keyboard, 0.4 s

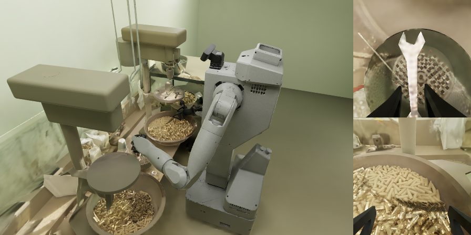R -3 1020 1545, -86 37 35, 39 2 92, 89. L -261 1127 1203, -1 88 47, 96 14 -23, 28. Camera 1240, 0 56 83, 100 0 0

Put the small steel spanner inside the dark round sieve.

R> x1 L> a1 f31 l1 x28
